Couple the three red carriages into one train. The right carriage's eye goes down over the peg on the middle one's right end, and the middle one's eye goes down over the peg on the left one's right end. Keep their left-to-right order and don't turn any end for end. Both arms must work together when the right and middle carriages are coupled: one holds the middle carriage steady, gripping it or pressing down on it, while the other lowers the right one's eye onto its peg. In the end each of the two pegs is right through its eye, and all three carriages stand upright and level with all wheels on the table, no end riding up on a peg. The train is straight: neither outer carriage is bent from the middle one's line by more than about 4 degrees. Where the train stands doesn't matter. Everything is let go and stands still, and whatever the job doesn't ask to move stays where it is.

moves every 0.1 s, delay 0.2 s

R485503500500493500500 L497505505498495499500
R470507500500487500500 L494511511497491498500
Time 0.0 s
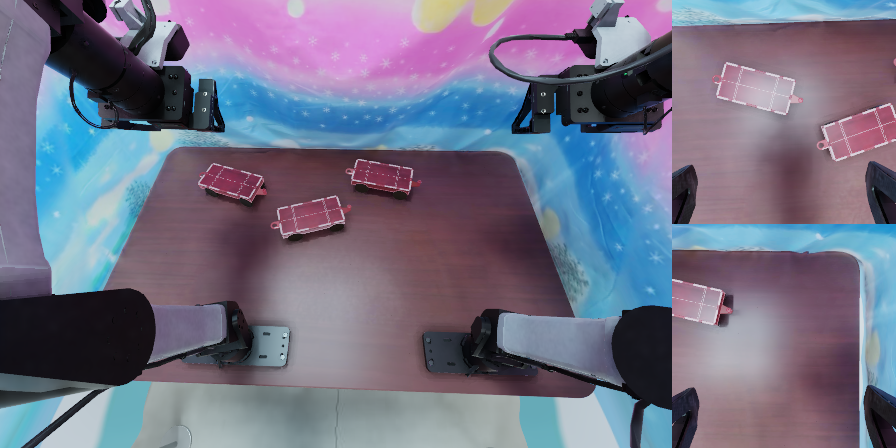C560 R576568329502588548600499498098 L439570335502589545600500496098

R465508500500485500500 L492513513496489498500
R461507498501482500500 L491516515496487497500
R461506499502481500500 L491517514496485497500
R463505498502483500500 L492515512496486497500
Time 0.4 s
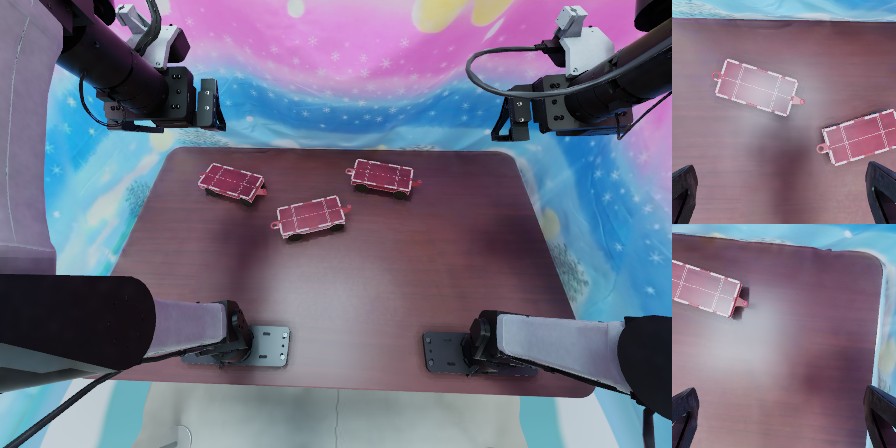C560 R568571329497589546600499509098 L438573337501591542600498502098

R461507499502482501500 L491517512496485497500
R459509499502481501500 L491518513496484497500
R462508499503482501500 L492517511496485497500
R460509499503481502500 L492519512496485497500
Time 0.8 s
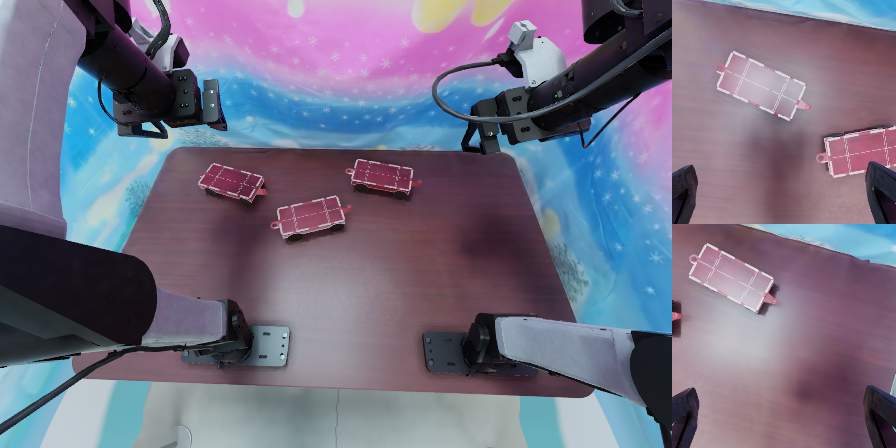C560 R557574329489589544597499526098 L435577341499592538599495514098

R460509499503480502500 L491520512496484497500
R463507499503482502500 L492518510496486498500
R461509499502481502500 L492519510496485498500
R459511500502480502500 L492520510495484497500
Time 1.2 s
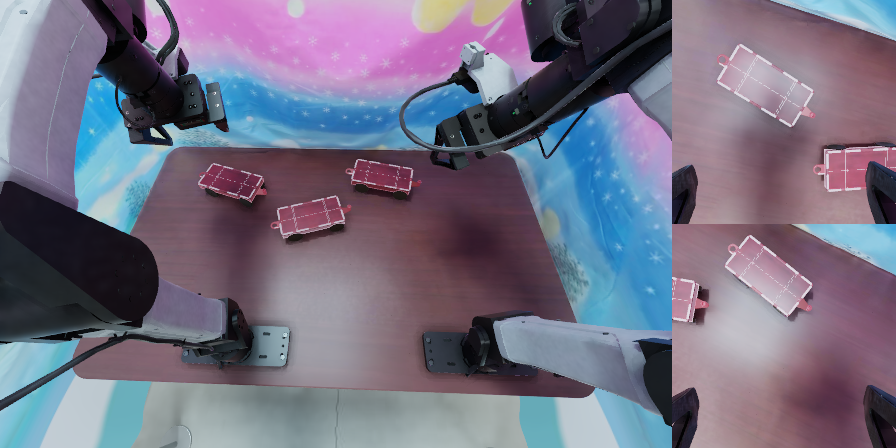C560 R545579329481589541590499544098 L434583344497594534596493527098

R462512500501481502500 L492519509495485497500
R460515501500480502500 L492521509495485497500
R458517501500479502500 L492521509495484498500
R461516500500481502500 L492519507496485498500
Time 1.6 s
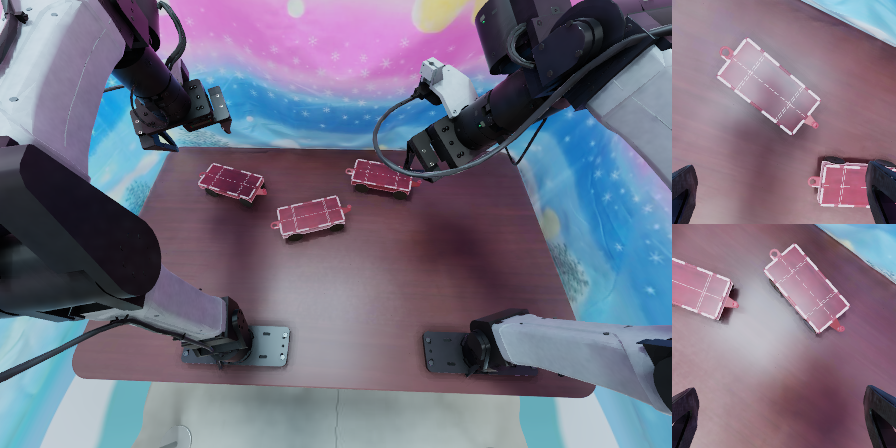C560 R534582329473588538581499559098 L432589348496596529592492539098

R460517499500480502500 L492521507495484498500
R459517500501479502500 L492523507494484498500
R462516499501481502500 L492521506494485498500
R460518499500480502500 L491522506494484498500
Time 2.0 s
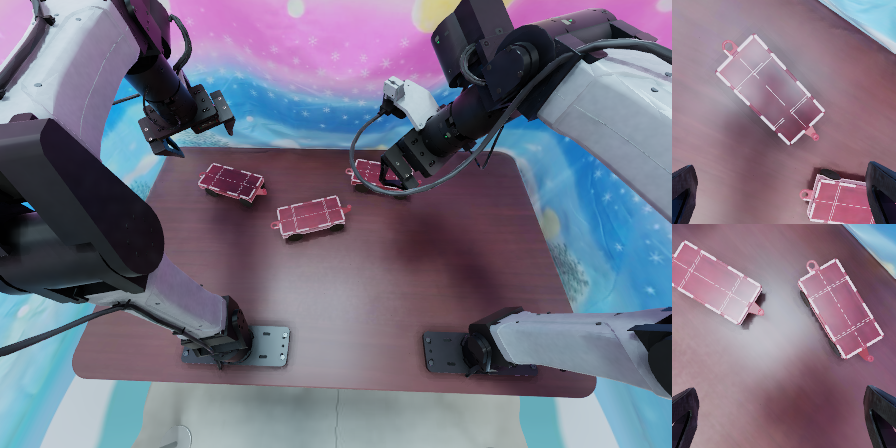C560 R523588329466588532568499573098 L431594350495597525586491551098

R459519499500479502500 L491522506494483498500
R462517499500480502500 L491519505495484498500
R460519497500479502500 L491521505495484498500
R459519497500478502500 L490521505495483498500
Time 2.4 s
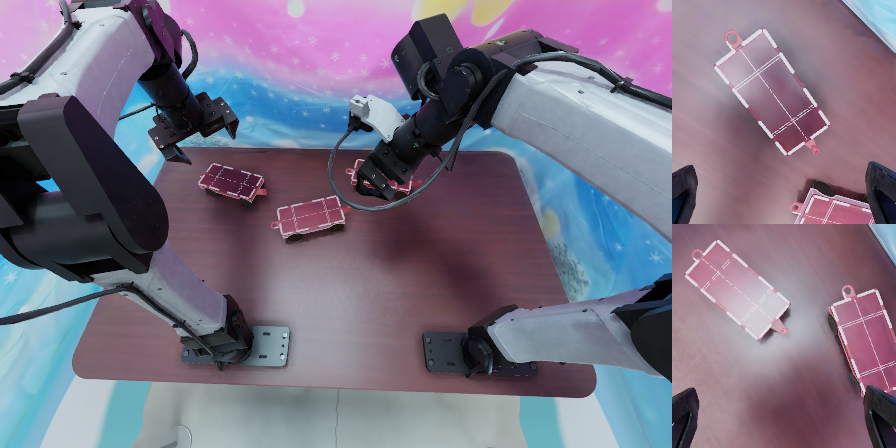C560 R512594330461588526554499584098 L430601353495598519578492562098

R462517496500480502500 L491519504495485498500
R461519497500479502500 L491521504494484498500
R460517498501478503500 L491522504494483498500
R462513499501480504500 L492518504495484498500
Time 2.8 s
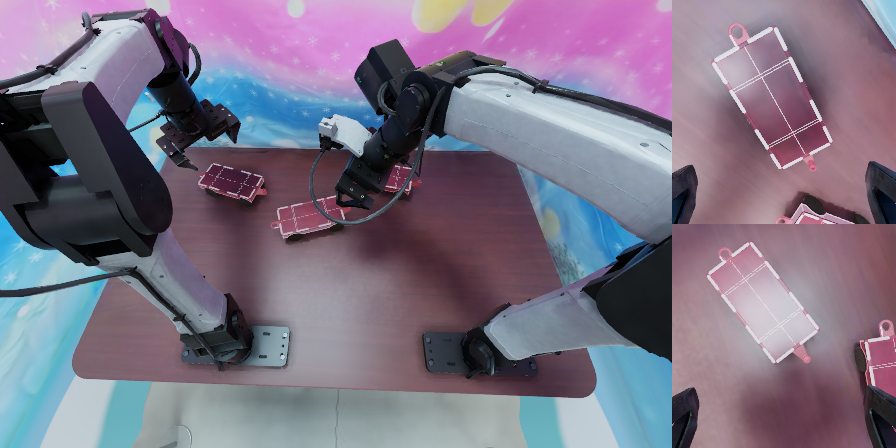C560 R502601330458589517537500593098 L428607355496599514569493572098

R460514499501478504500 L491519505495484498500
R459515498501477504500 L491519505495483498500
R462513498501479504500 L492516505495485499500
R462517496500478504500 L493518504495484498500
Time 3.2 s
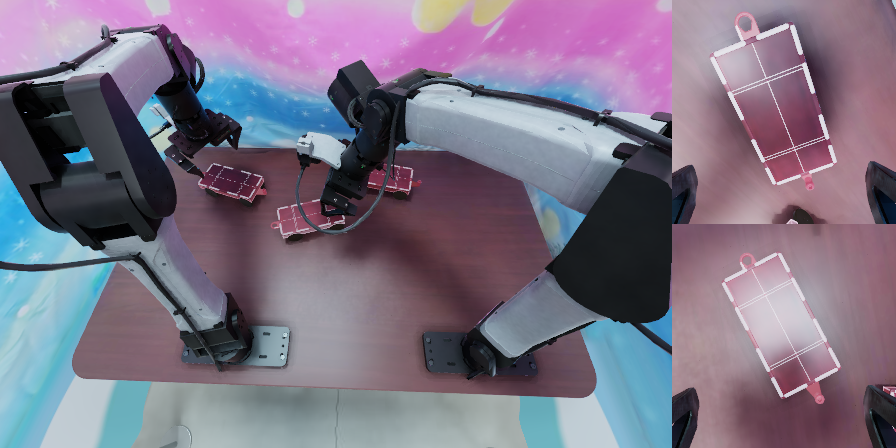C560 R492609330455589508520501598098 L427614356497600508559495581098

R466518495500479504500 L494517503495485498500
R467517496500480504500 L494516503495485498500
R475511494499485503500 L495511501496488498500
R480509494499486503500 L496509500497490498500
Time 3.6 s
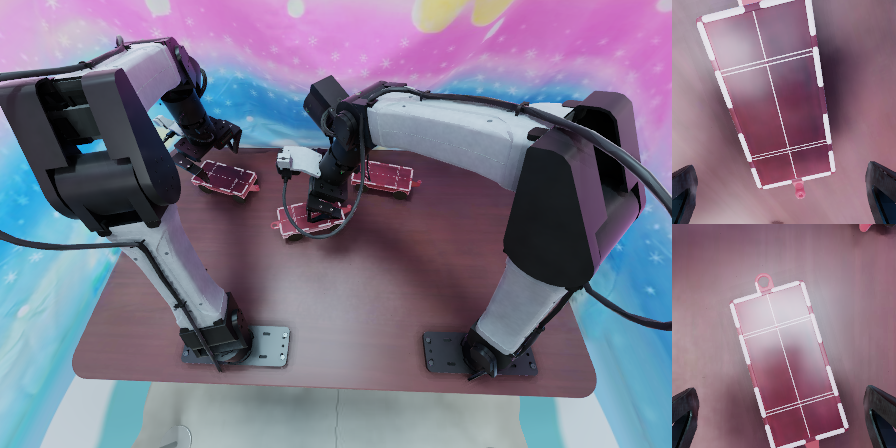C560 R483616331454589500501500600098 L426621358498600505548497588098

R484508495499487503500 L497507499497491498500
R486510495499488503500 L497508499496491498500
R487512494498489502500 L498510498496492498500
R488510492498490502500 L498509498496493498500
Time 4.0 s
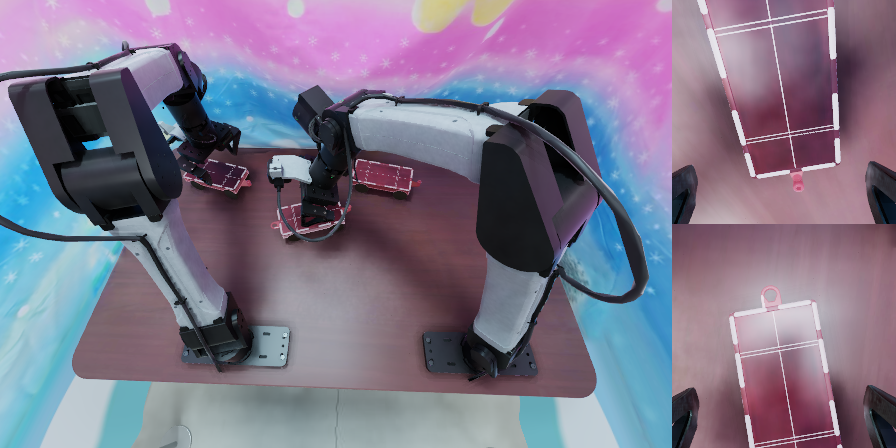C560 R478620331453588496490500600098 L426623359499600503541498591098

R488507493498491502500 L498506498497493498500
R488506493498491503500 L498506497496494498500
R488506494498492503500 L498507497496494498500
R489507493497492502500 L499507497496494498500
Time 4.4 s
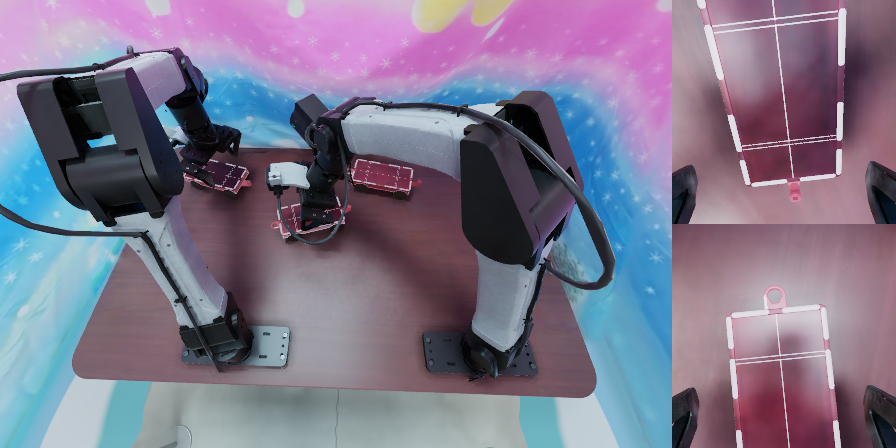C560 R477624331454589493484499599098 L425626360499600502537499593098

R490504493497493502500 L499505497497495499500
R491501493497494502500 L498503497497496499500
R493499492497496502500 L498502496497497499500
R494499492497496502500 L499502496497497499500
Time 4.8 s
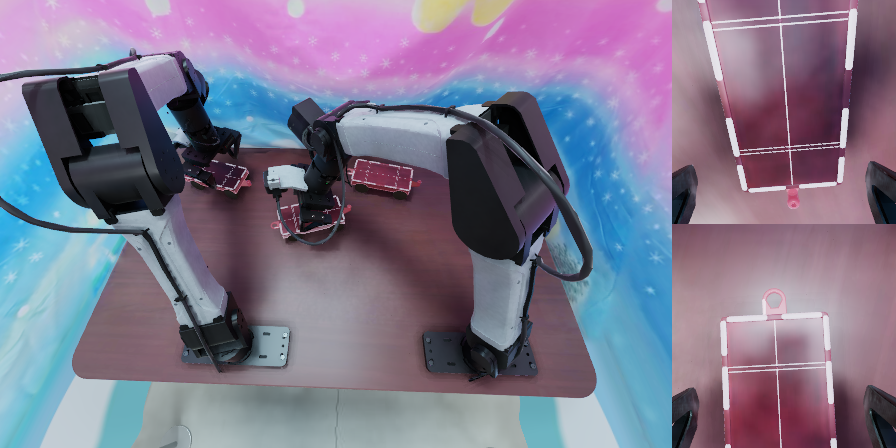C560 R476626331454588491479499598098 L425627360500600501534499594098

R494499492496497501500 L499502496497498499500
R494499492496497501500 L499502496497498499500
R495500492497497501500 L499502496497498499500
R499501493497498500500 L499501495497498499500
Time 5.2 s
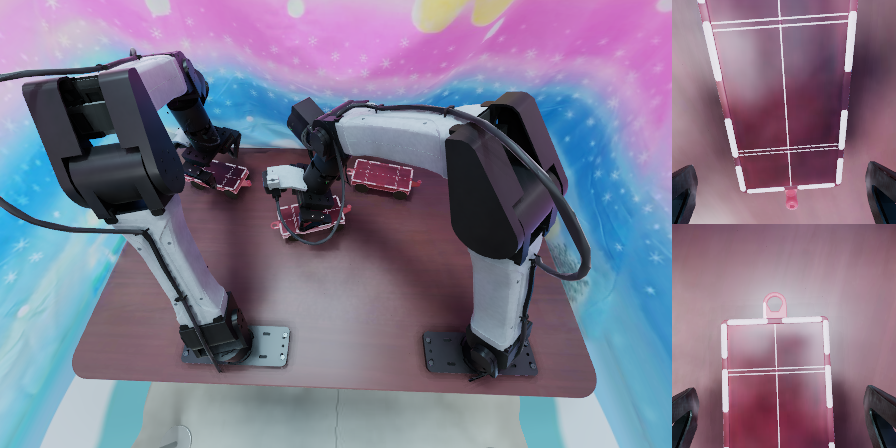C560 R475626331453588491478498598098 L425627360500600501533499594098

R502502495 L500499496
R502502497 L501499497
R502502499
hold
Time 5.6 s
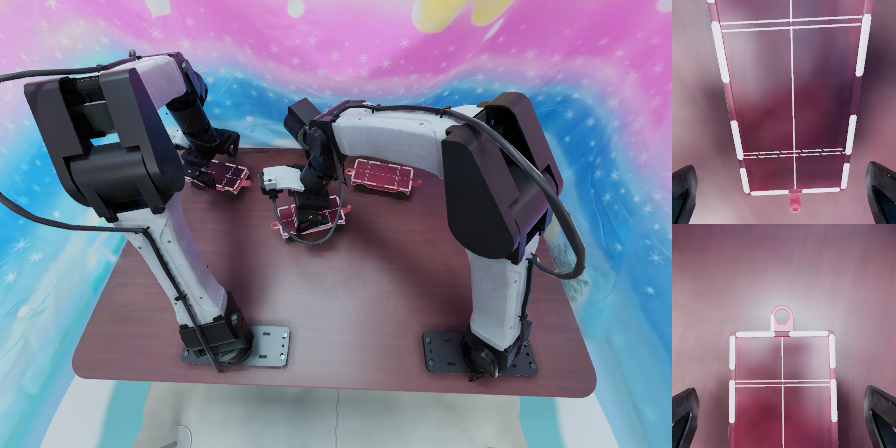C560 R473625330452587488476500597098 L425628359501600499531501595098

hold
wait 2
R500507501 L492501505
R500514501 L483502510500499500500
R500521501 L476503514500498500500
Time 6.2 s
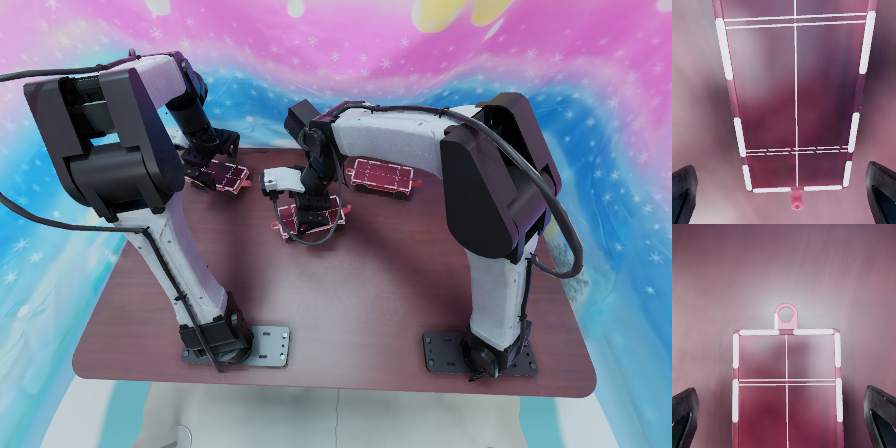C560 R474626329453587487476501597098 L425628359501600498531502595098

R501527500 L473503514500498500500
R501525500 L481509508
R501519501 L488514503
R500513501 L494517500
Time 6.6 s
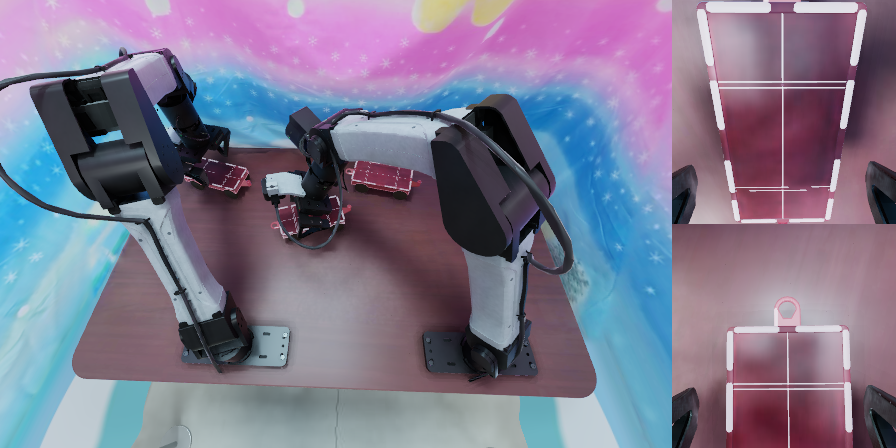C560 R474631329453587486476502597098 L418629364501600499526501596098

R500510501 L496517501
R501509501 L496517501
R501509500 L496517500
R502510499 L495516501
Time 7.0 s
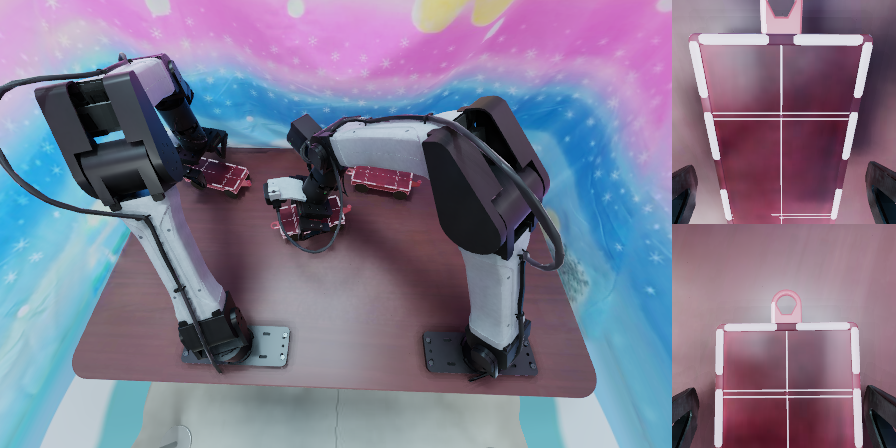C560 R474633329453587487476502597098 L416632364501600498526502596098

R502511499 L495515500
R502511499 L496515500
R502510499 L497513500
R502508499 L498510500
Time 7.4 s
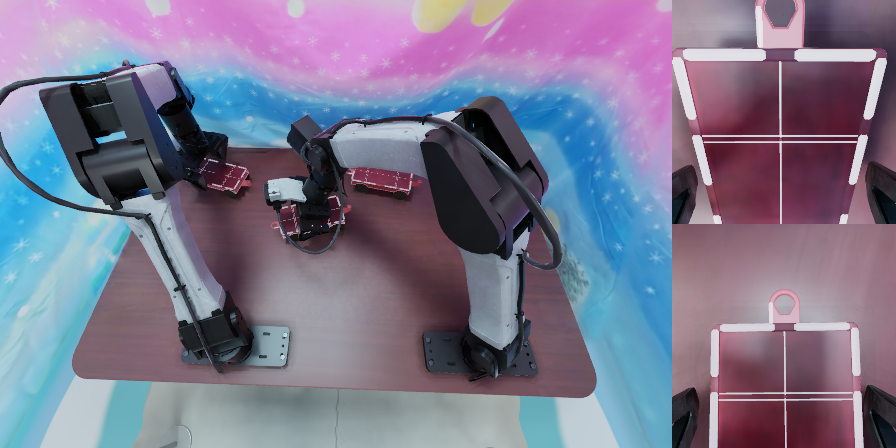C560 R473634329453587487476501597098 L415635365501600498526502596098

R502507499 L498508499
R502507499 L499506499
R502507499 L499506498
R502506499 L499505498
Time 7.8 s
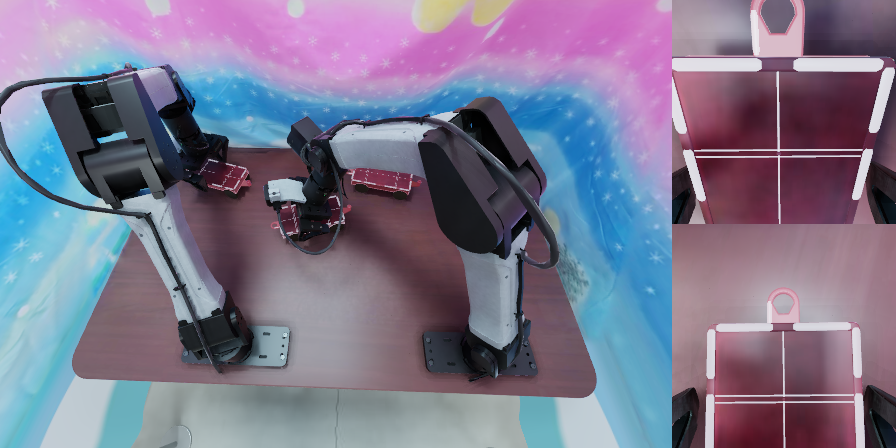C560 R473635330453587487476501597098 L414637365501600498527501596098

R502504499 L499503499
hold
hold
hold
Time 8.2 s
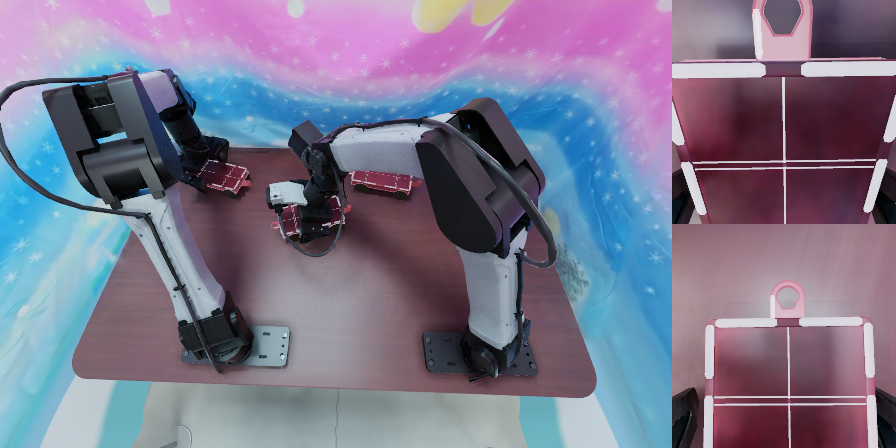C560 R474637329453587487476502597098 L414638364501600498528502596098

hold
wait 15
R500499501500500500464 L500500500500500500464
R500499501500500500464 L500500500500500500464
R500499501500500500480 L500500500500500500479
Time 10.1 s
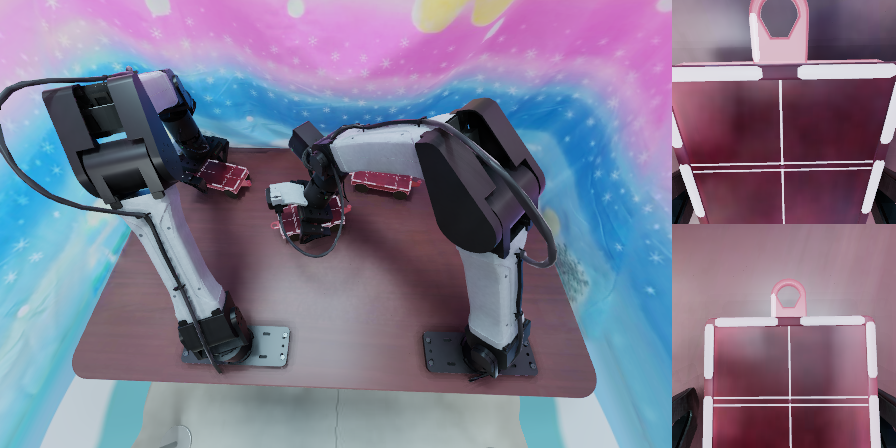C560 R474637329453587487476502597090 L414638365501600498528501596091

R499499501501500500488 L500500499500500500488
R499499500500500500488 L500500500500500500488
R499498501500500500488 L500500500500500500488
R499480502 L502485497
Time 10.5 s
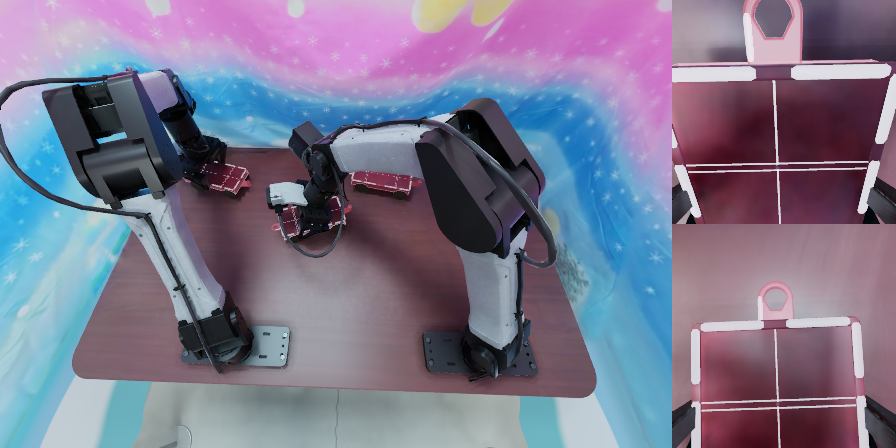C560 R474637329453587487476501597074 L414638365501600498528501596074

R499462504 L503469495
R499459512501507501490 L512467484500496500490
R498462518502514502490 L519465475501493501490
R501474515501514501490 L519467478503492501490
R502483519500517500490 L520477478504491502490
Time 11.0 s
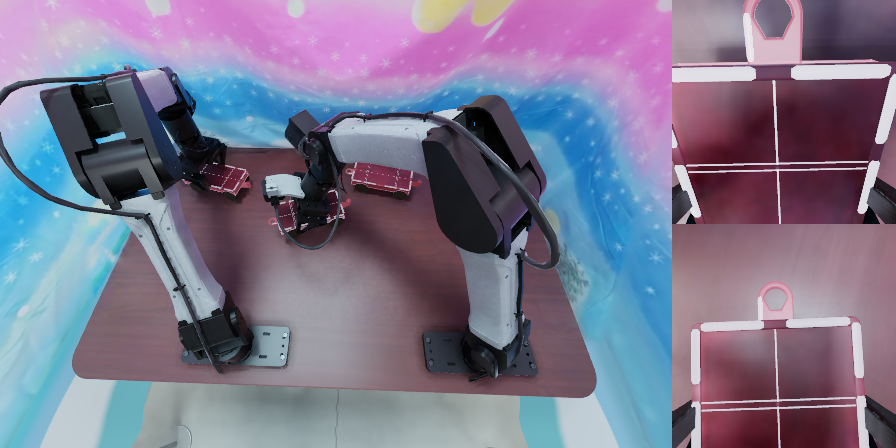C560 R473631331453587488478502597075 L415637361502600495527504596074

R500488522501517501490 L519488483505491502490
R498489524502517502490 L519496482505491502490
R497489520503513502490 L512493493506493502490
R494491518503511503490 L506494503508494503490
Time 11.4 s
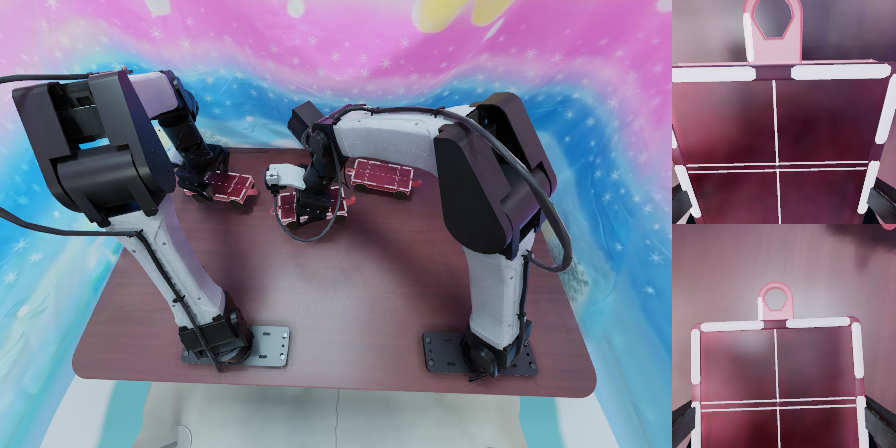C560 R475629334454588493492504600075 L422634350503600492519507598074

R492493516503509503490 L503495508509495503490
R491494516504508503490 L504498506508496502490
R492495515504507503490 L504497506507496502490
R492497514503506503490 L503495507507497502490
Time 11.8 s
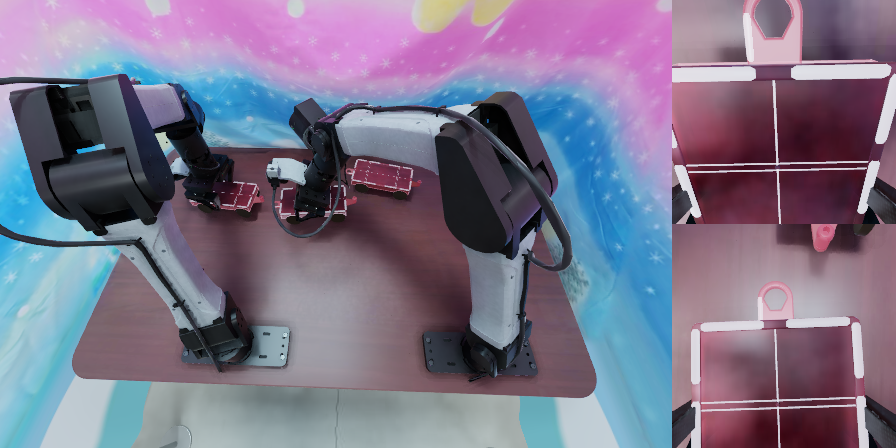C560 R475629337454589497502504600075 L424637346503600492514507599074

R493498513503505503490 L504497506506497502490
R493499512503505502490 L504499505505498502490
R493501512502505502490 L505501503505498501490
R493502511502505502490 L504502503504498501490
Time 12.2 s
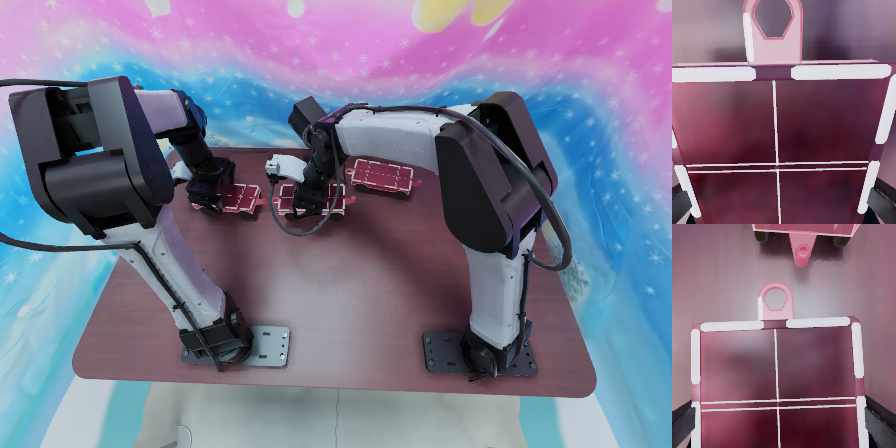C560 R474629339453588500506503600075 L425638346502600495511505599074

R494502510502503502490 L504501503503499501490
R494502509502502502490 L504500503
R495502508 L504500503
R495503507 L504500503
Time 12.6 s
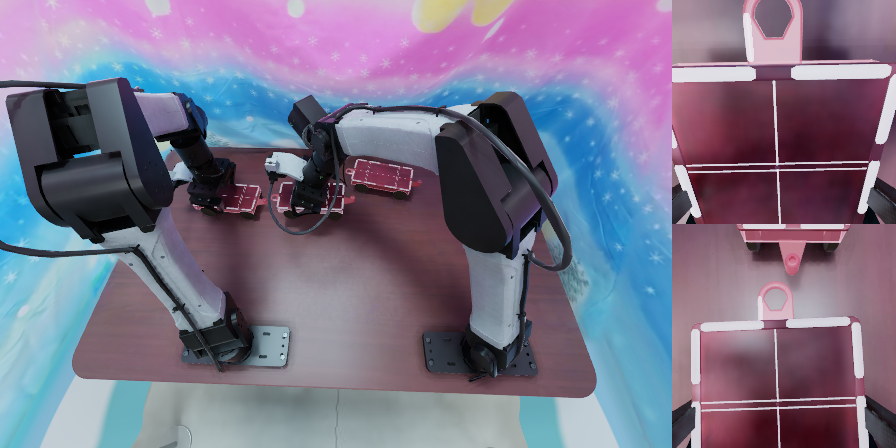C560 R474628340453588502509502600075 L425638346502600497510503599074

R495503507 L503500503
R495502506 L503500503
R497501505 L502500502
R498499504 L502500502
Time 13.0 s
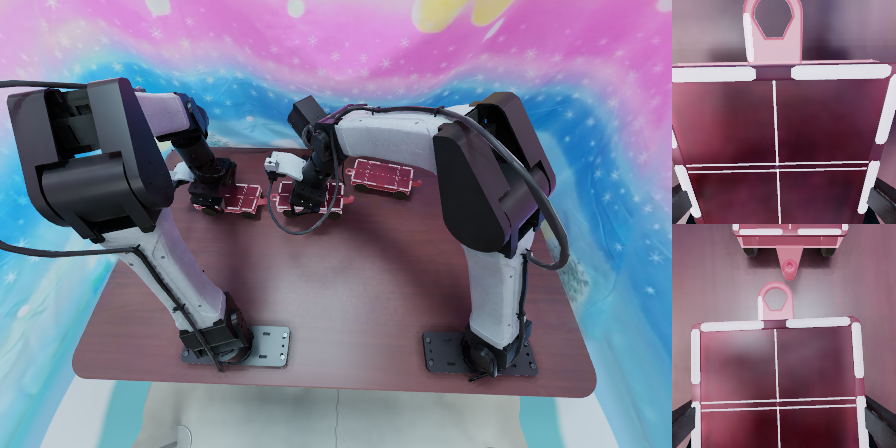C560 R473629341452588503510502599075 L426638346501600497510502599074

R498497503 L502500502
R498497502 L502500502
R499498501 L502500502
L502500502
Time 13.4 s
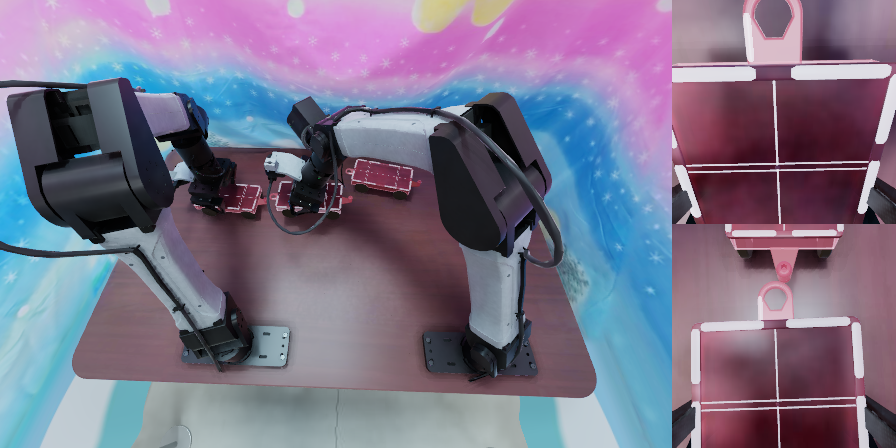C560 R473629341451587504510501599075 L426638346501600498510502600074

L502500502
L502500502
R496503500500501500490 L502500502
R492505501500502500490 L502500502
R489507502 L502500502
R489507501501502501490 L502500502
R488506499 L502500502
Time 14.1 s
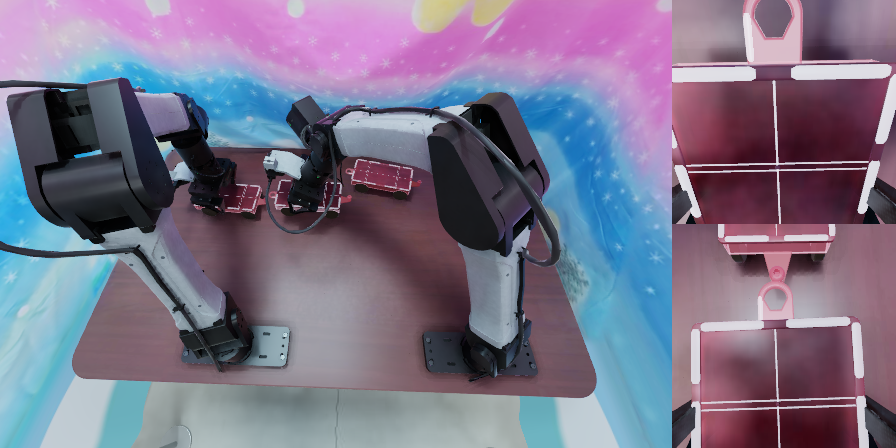C560 R472630343451587505512501599075 L426638346501600498510502600074

R488505498501501501490 L502500502
R488506497501501501490 L502500502
R489507498 L502500502
R491505498 L502500502
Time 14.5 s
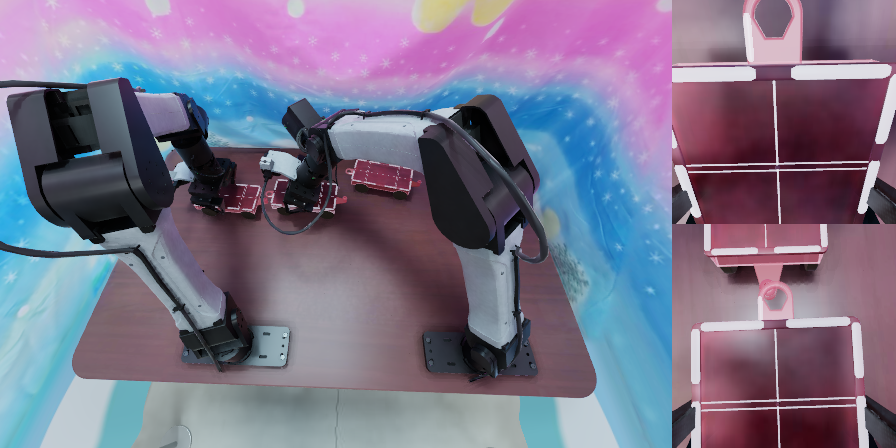C560 R470631344451587507514500599075 L426638346501600498510502600074

R494503498 L502500502
R495501498 L502500502
R496500498 L502500502
R496500497 L502500502
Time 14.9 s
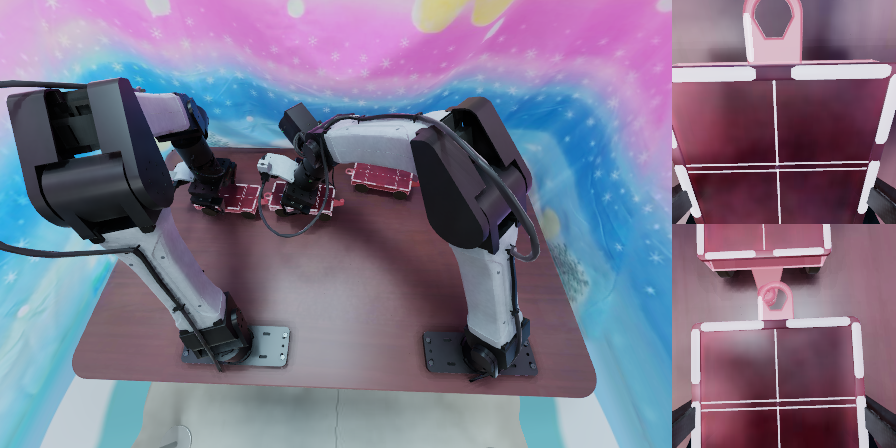C560 R468633344451587507515500599075 L426638346501600498510502600074

R496500497 L502500502
R496500497 L502500502
R498500498 L502500502
L502500502
L502500502
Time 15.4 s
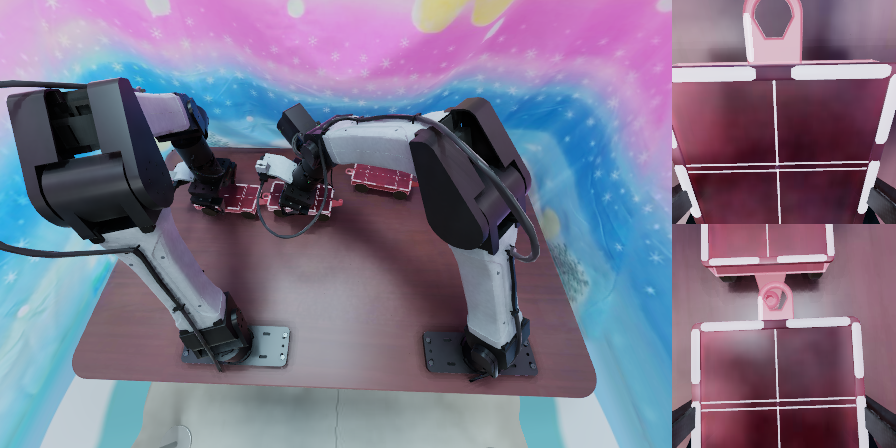C560 R467633343450587508515500599075 L426638346501600498510502600074

L502500502
R501503500499501499490 L502500502
R501506499 L502500502
R501509499 L502500502
R501511499498500498490 L502500502
R502512498498500498490 L502500502
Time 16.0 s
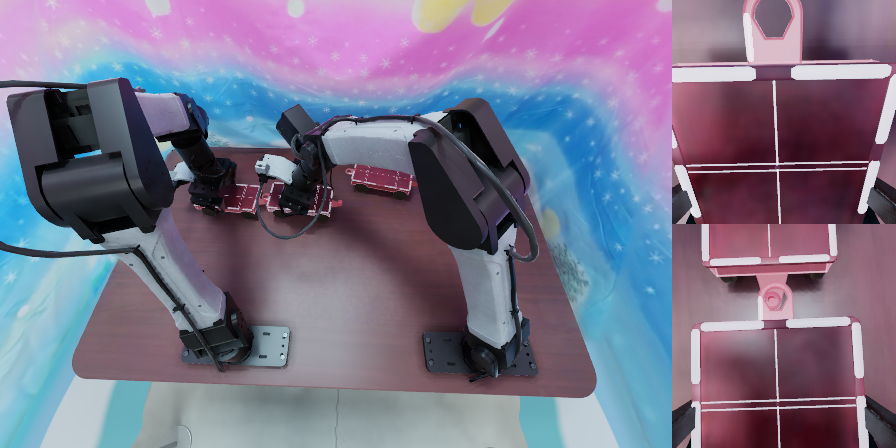C560 R467633343451587508515500599075 L426638346501600498510502600074

R503513497497500497490 L502500502
R504512496497500497490 L502500502
R504512496497500497490 L502500502
R505512495497500497490 L502500502
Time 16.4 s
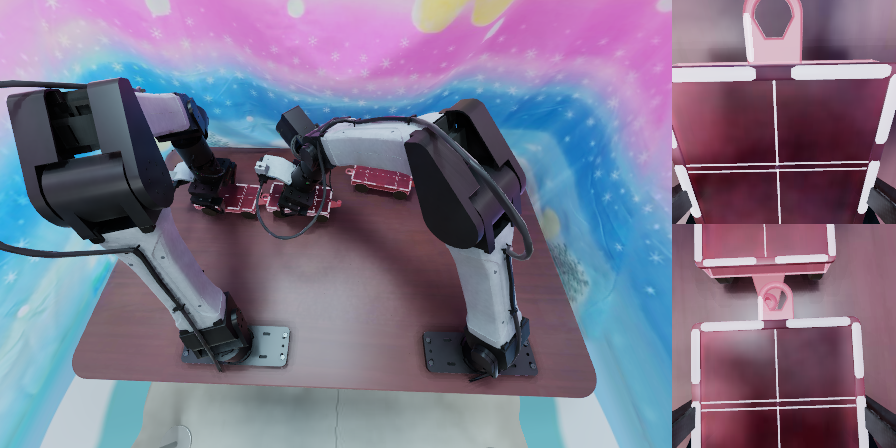C560 R466634344450586508515500599075 L426638346501600498510502600074

R505512495497500497490 L502500502
R505512495497500497490 L502500502
R505512495497500497490 L502500502
R506511495497500497490 L502500502
R506511495497500496490 L502500502
R506511494497500496490 L502500502
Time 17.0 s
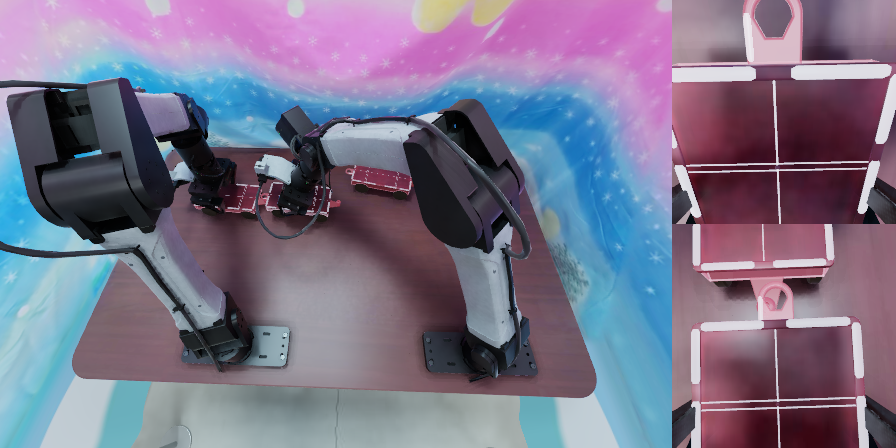C560 R466634344450586508515500599075 L426638346501600498510502600074

R506511495497500496490 L502500502
R506509496498501497490 L502500502
R506509495498501497490 L502500502
R505501496499501498490 L502500502
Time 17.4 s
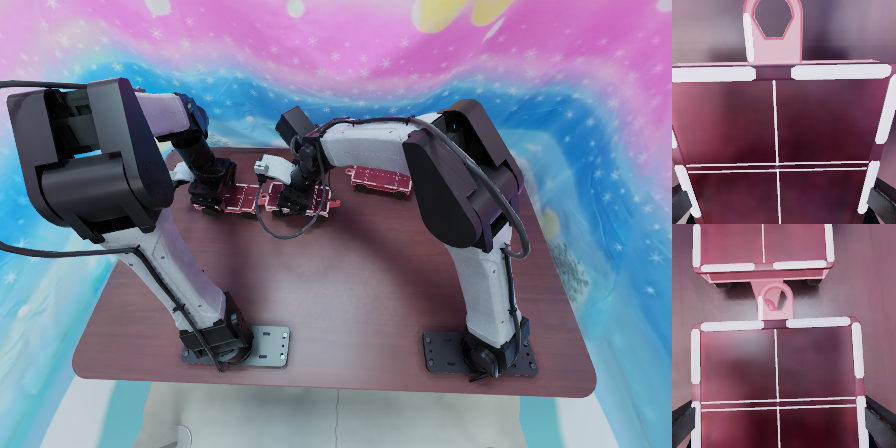C560 R466634344449586508515500599075 L426638346501600498510502600074

R504492498501501499490 L502500502
R503493496 L502500502
R503495494501500499490 L502500502
R503495494 L502500502
R503495494 L502500502
R503495494 L502500502
R503495494 L503500502
R504495494 L503500502
R504494494 L503500502
R504495494 L502500502
R504495494 L503500502
R504493494 L503500502
R503492495 L502500502
R504493495 L502500502
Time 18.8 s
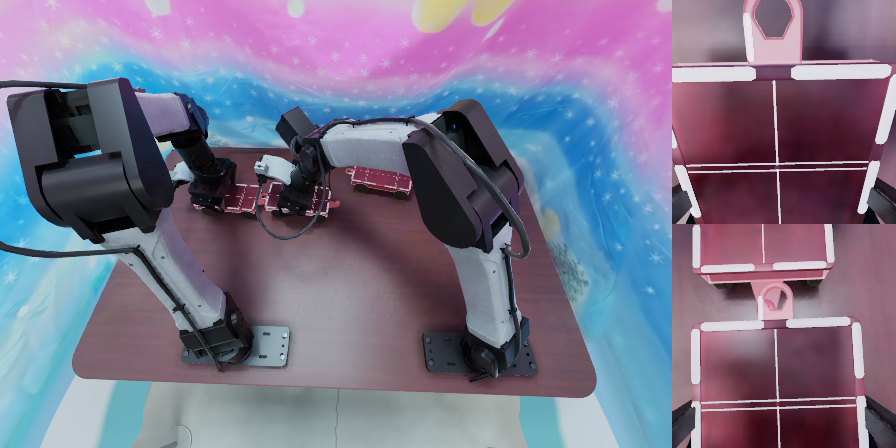C560 R466634344449586508515500599075 L426638346501600498510502600074

R504494495 L502500502
R504494494 L502500502
R504494494 L503500502
R504494494 L503500502
R504494495 L502500502
R504494495 L502500502
R504494495 L503500502
R504494494 L503500502
R504494494 L502500502
R504493495 L502500502
R504492495 L503500502
R503493495 L502500502
R504495494 L502500502
R504495494 L503500502
R504495494 L502500502
R504494494 L502500502
R504494494 L503500502
R504494494 L503500502
R504495494 L502500502
R504495494 L502500502
R504494495 L503500502
R504494494 L503500502
R503493495 L502500502
R503492495 L502500502
R504493495 L502500502
R504494495 L502500502
R504494495 L502500502
R504494495 L502500502
R504494494 L502500502
R504494494 L502500502
R504494495 L502500502
R503495496 L502500502
R502495497 L502500502
R501495499 L502500502
R497490503501499503490
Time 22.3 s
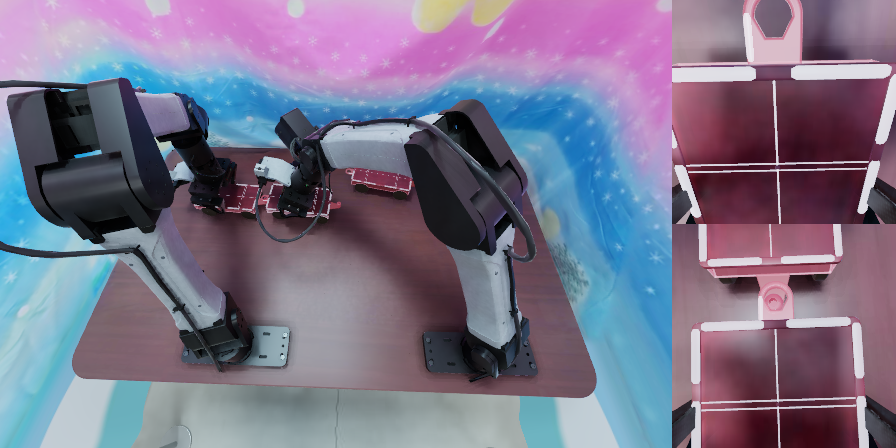C560 R467635342452587508515499599075 L426638346501600498510502599074

R495489503501499504490 L499500502
R495489503501499504490 L498500502
R495489503501499504490 L498500502
R495489503501499504490 L498500502
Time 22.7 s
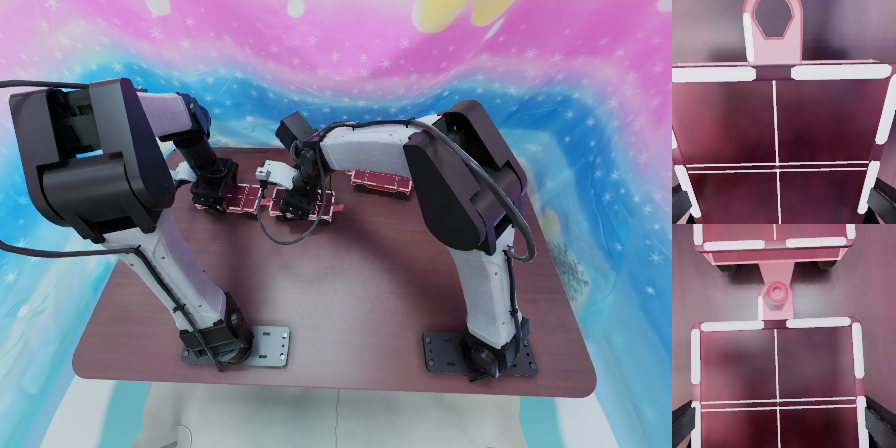C560 R468636342454588508516499599075 L427638346501600498511502599074

R495489503501499504490 L498500502
R495489503501499504490 L498500502
R495490503501499504490 L498500502
R495492503501499503490 L498500502
R496495503 L498500502
R497498503 L498500502
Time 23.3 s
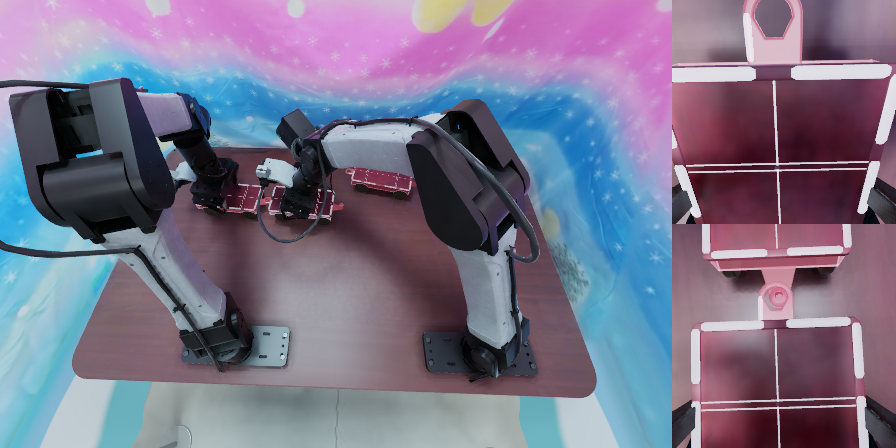C560 R468634342452588507516501599075 L427638346502600498511502599074

R498500504 L498500502
R498501504 L498500502
R498501504 L498500502
R498500504 L498500501
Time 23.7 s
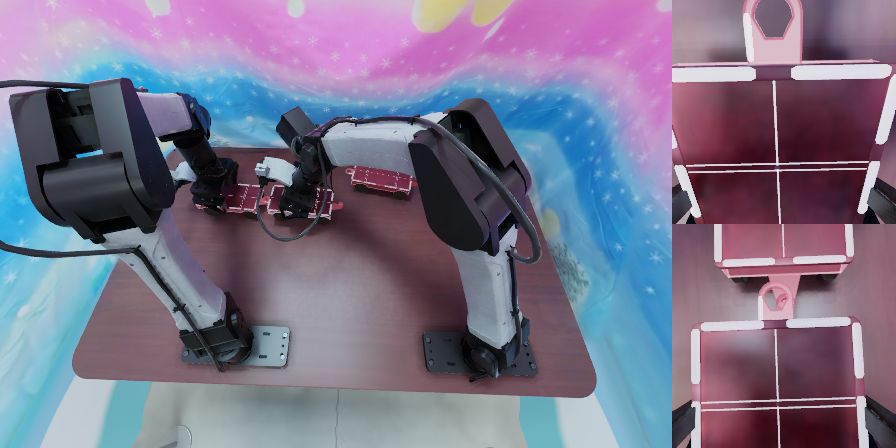C560 R467633341451587506514502599075 L427638346501600498510502599074

R498501504 L498500501
R499501504 L498500501
R499501503 L498500501
R500501503 L498500501
R501502502 L498500501
R501502501 L498500501
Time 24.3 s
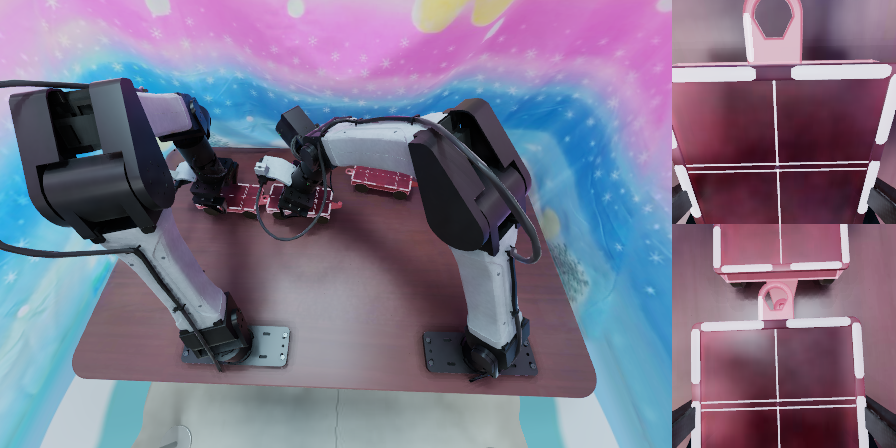C560 R467633342450587507514501599075 L427638346501600498510502599074

R501503501 L498500501
R501503500 L498500501
R501503500
R501503499 L499500501
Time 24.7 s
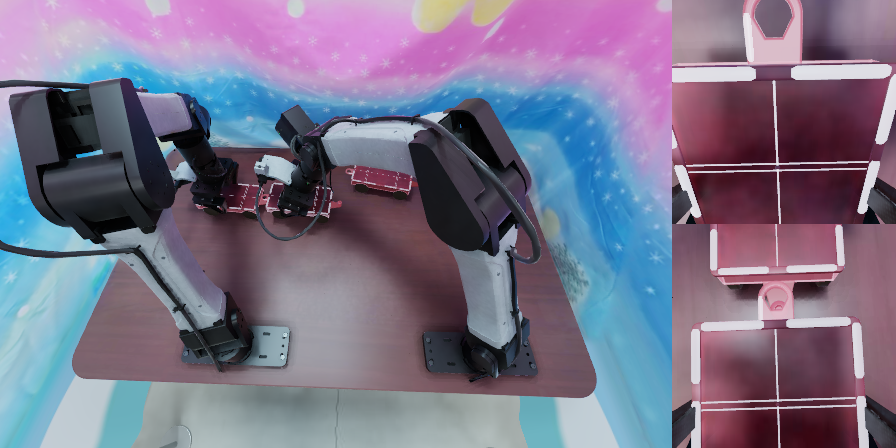C560 R467633342450586508515500599075 L427638346501600498510502599074

R502501500
R504500501 L498500501
R504500500 L498500501
R503500499 L498500501
R503500499 L498500501
R502500499 L498500501
R502500499 L498500501
R502500499 L499500501
R502500499 L499500501
R502500499 L498500501
R501500498 L498500501
L498500501
L498500501
